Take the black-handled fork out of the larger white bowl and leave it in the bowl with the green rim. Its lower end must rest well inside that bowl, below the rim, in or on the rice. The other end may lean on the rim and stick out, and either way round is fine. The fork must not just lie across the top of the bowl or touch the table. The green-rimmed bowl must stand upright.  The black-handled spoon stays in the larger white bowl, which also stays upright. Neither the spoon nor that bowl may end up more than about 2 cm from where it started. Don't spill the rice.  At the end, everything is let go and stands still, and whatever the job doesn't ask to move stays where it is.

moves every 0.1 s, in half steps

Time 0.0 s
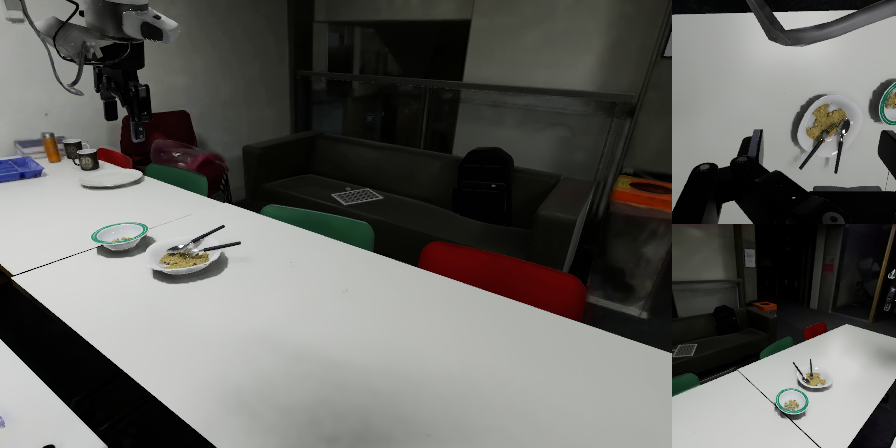C523 R411539436481596518424474559087e329476353

R503514523498488500500
R504528548496476499500
R507540571494462499500
R513548589492454498500
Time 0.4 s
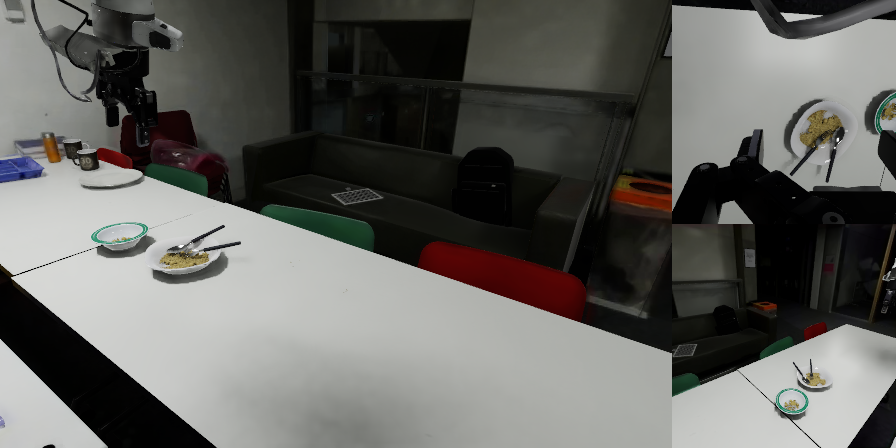C523 R410543440479597514418474551087e332475356

R518546594493450496500
R523544593493448496500
R522540587493446496500
R523536581493446496500
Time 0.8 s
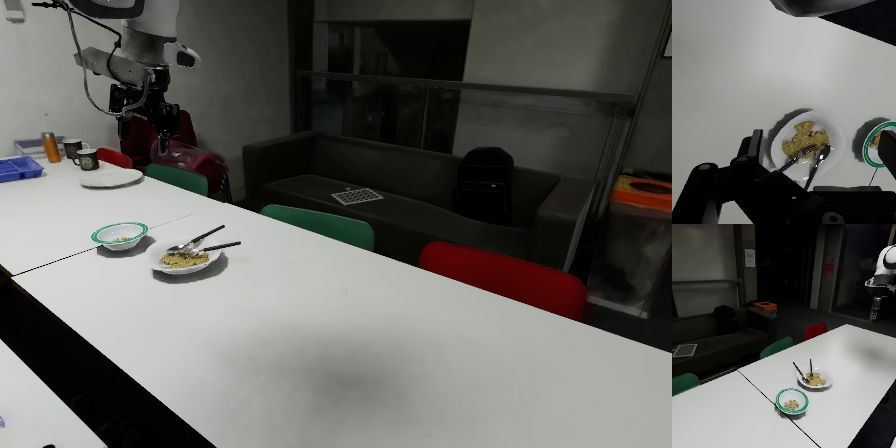C523 R411550451477597506408477532087e339473366

R524534577493446494500
R525532575493446492500
R524532571493446492500
R524532567494446490500
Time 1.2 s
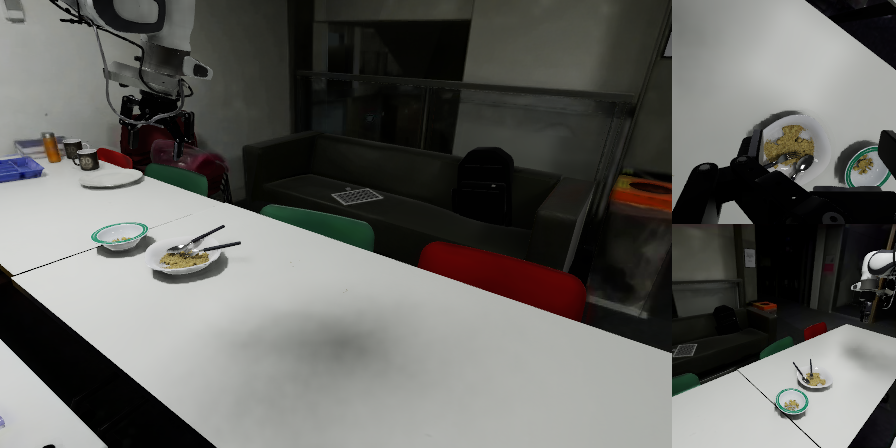C523 R412557462478598497402478505087e345474379

R525534565494446490500
R525534565494444489500
R525534563494444489500
R525534563494444489500
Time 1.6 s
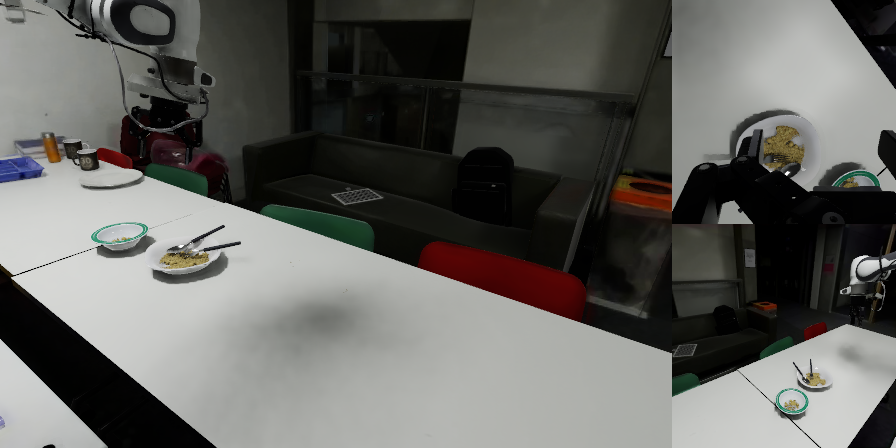C523 R413563470483598490404481479087e348475388

R525534563494444489500
R526534561494444489500
R524536560497446487500
R524536560497446487500
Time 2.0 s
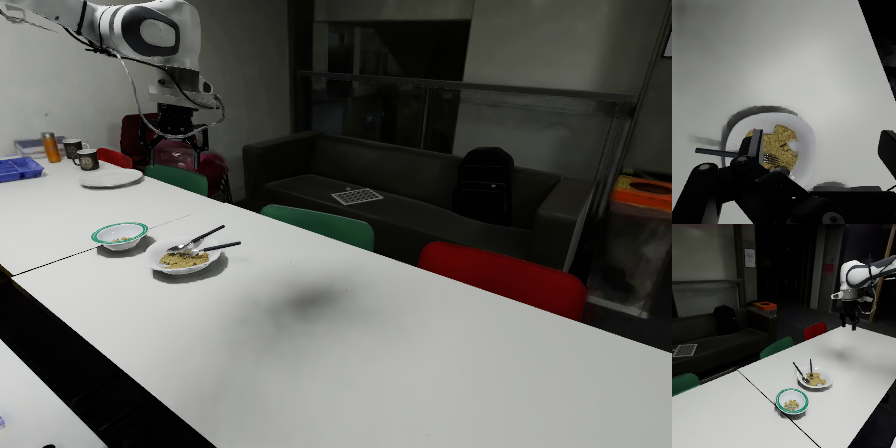C523 R414569477490598485411484458087e350477395

R522536560497444487500
R522536560499444487500
R521538562498444489500
R521538562498444489500
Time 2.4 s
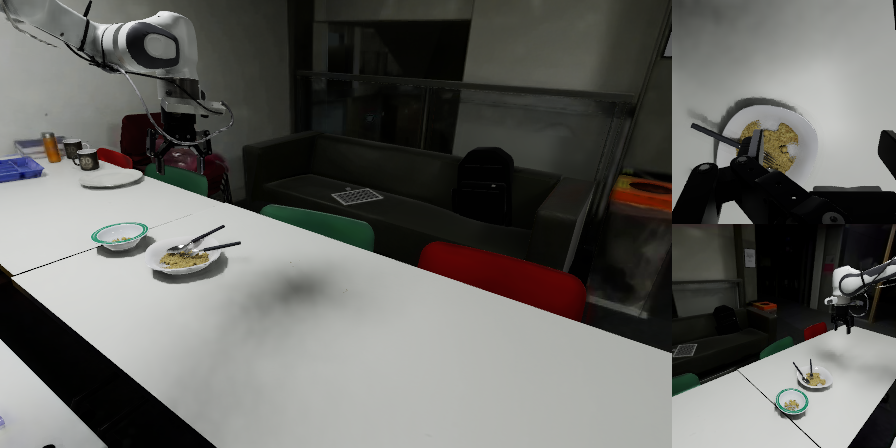C523 R415576486500599483426488433087e351480401

R521540562499444487500
R521540562501446488500
R519542562501446488500
R517542561502444490500
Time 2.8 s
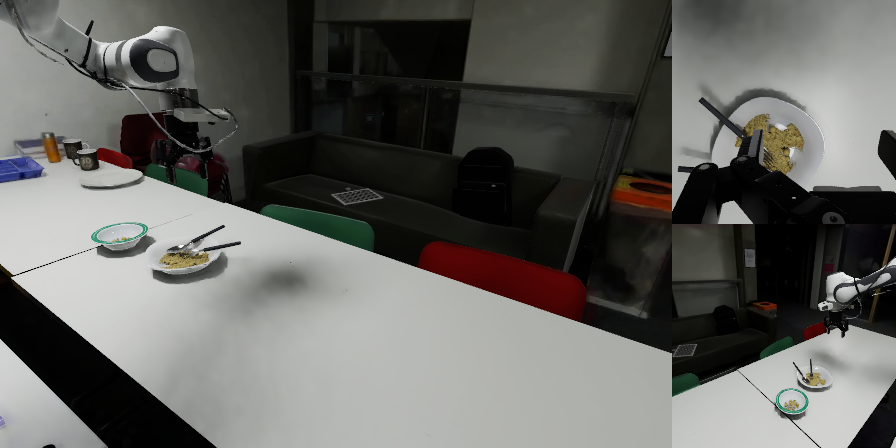C523 R417583494508598485446491416087e352482406

R517546561502444490500
R517548561502444490500
R515552563503444488500
R515554563503444488500
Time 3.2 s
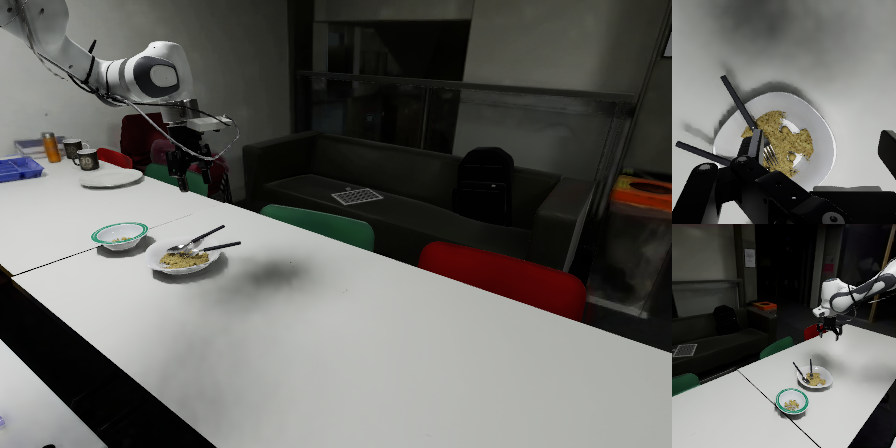C523 R418590503516598490470495405087e353485411

R513560564504444491500
R511564562504446491500
R513570562504446491500
R513572562506446493500
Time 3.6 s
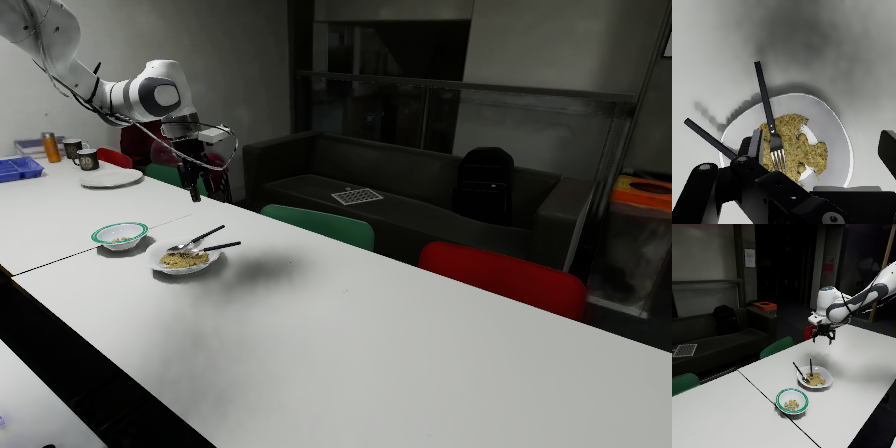C523 R419600512521598497495498400087e354488417

R510556547503460495500
R511552541503470497500
R514544540503478497500
R513538542503482497500
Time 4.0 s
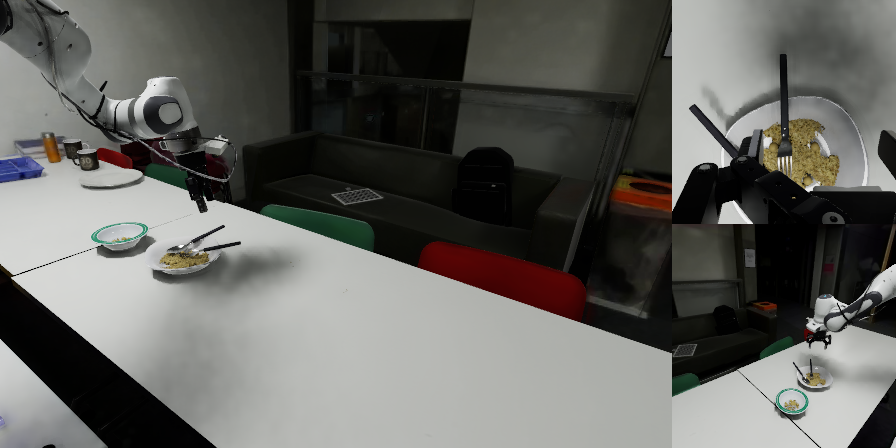C523 R419608517522597501510499400087e356492421

R514536540503484497500
R515526534503488497500
R514522530501490496500
R514518528501494496500
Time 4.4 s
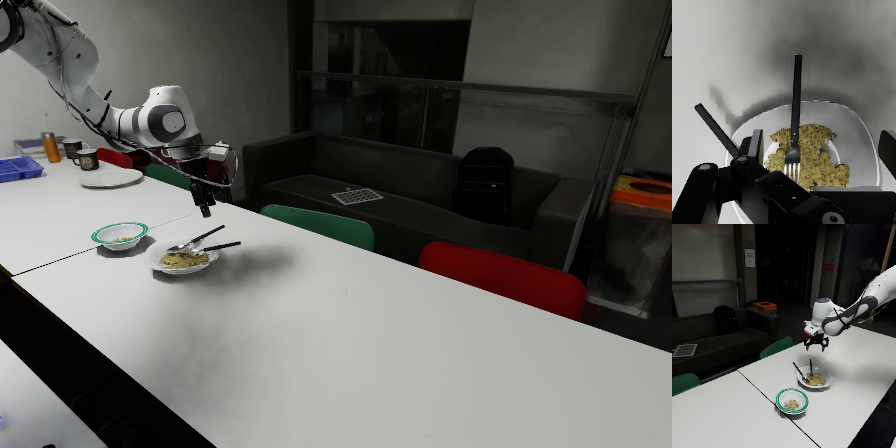C523 R419613520523597503514499401087e357495424

R512516527
R513516525
R511516525
R511518525
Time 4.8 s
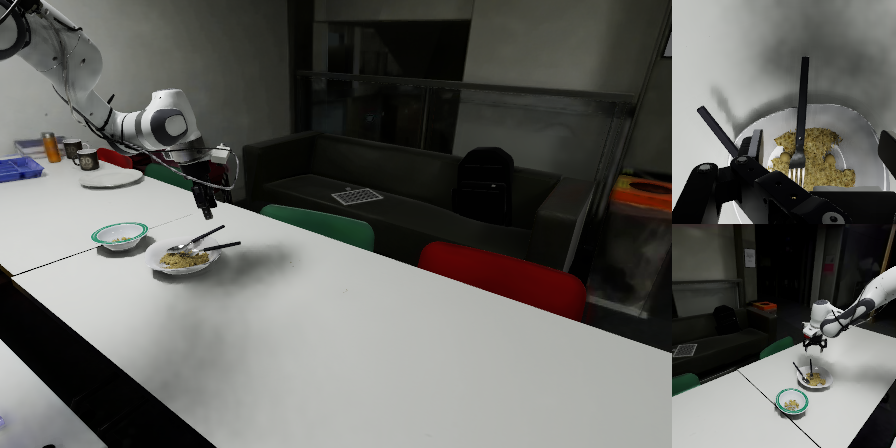C523 R420615522523597503515499401087e358497426

R511516523
R510510521
R511506517
R509500514
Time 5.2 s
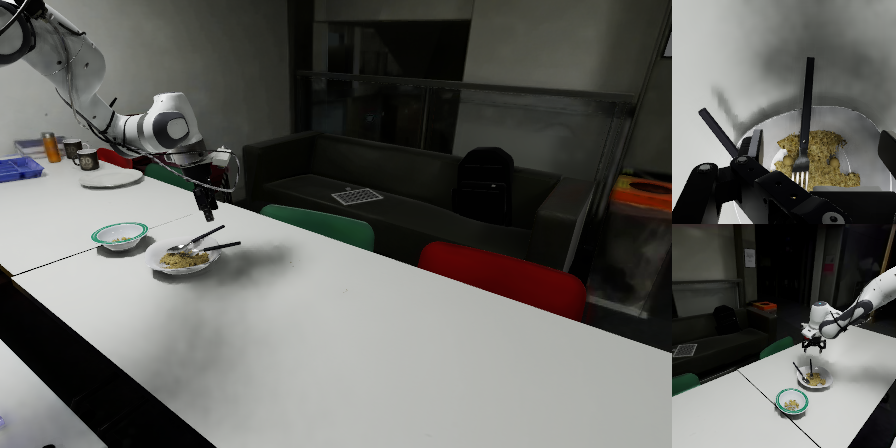C523 R420617523523597502515499401087e358498427

R509498514
R508498512
R508500512
R506502510
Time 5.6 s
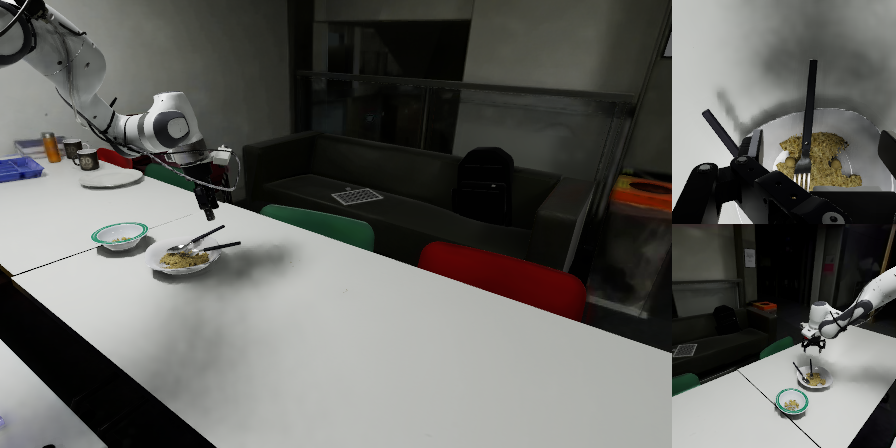C523 R421616524524597503516499401087e359499428

R505502507
R503502505
hold
hold
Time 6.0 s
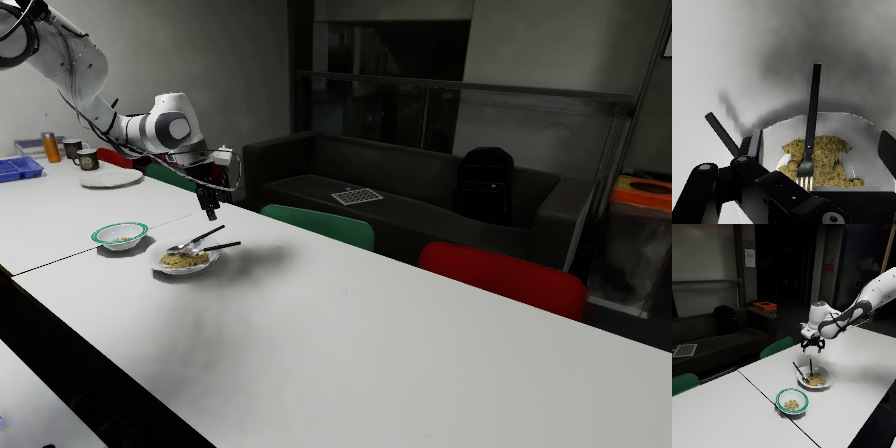C523 R421617525524597503516499401087e359499428

hold
hold
hold
R509520496500502500486
R516542493500504500486
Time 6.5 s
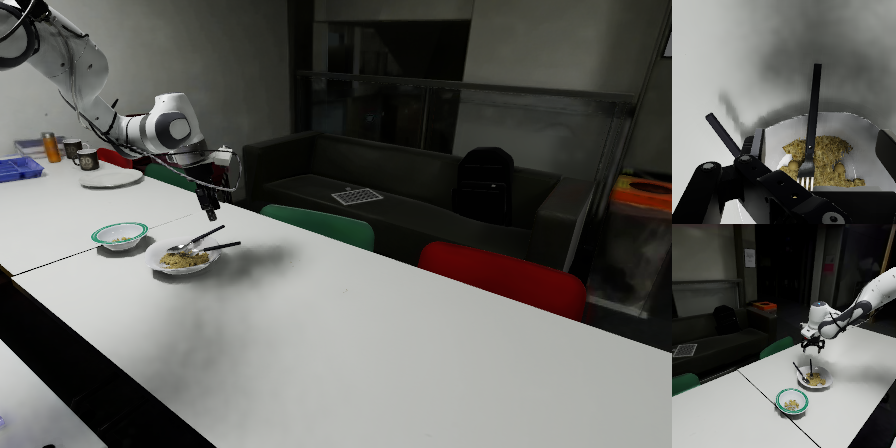C523 R422618525524597504516500401079e360500428

R526570493500506500470
R530584492500506500479
R528572496500504500481
R525564499500504500481
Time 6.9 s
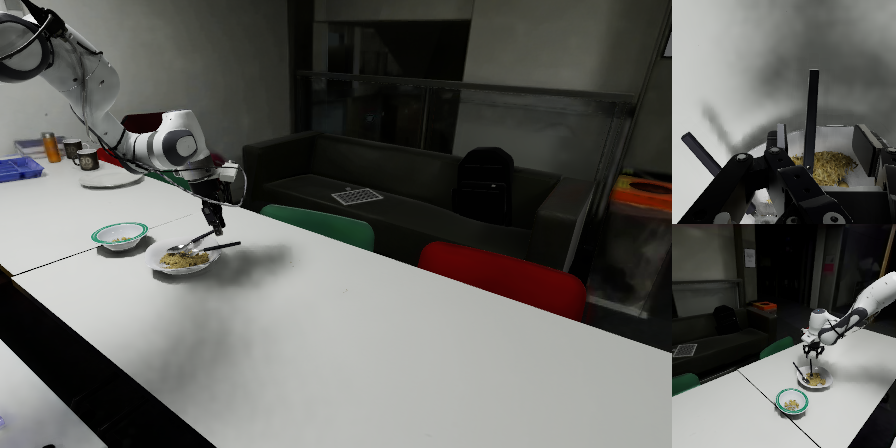C523 R425629523523597503513500401054e363505431

R522550503500502500490
R519542506500502500491
R517536506
R513530505
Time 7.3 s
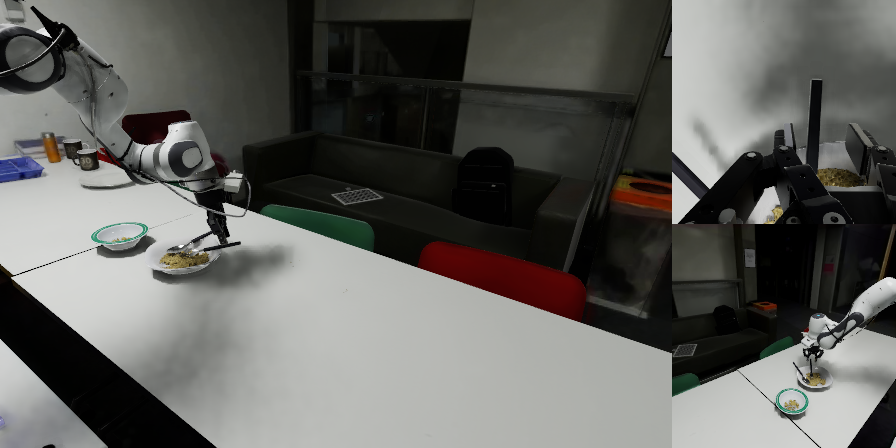C523 R427635523523597502512500401044e365509434

R511526505
R509522504
R507520504
R508518502
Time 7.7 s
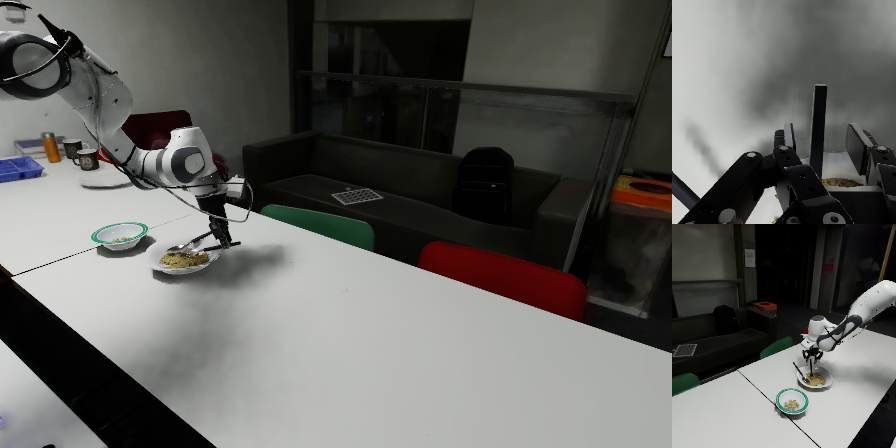C523 R428639523523597502512500401044e366511435

R508518502
R508516502
R508510502
R506506501
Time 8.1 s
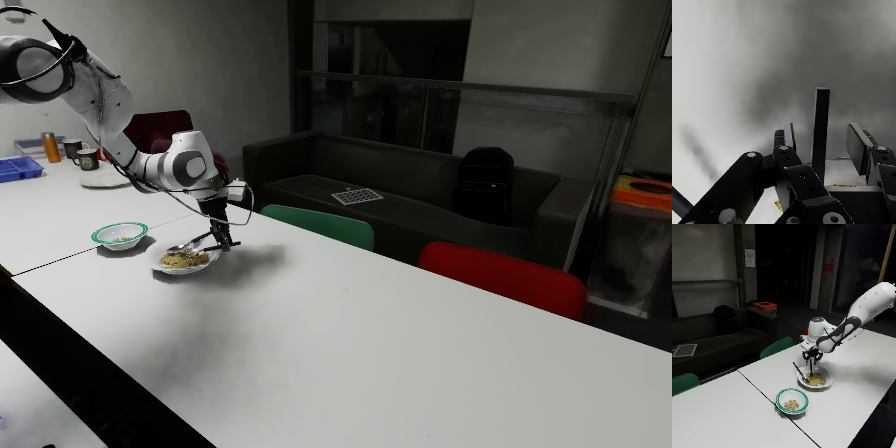C523 R429641523523597502512500401044e366513436

R504502501
hold
hold
R502500500500500498460
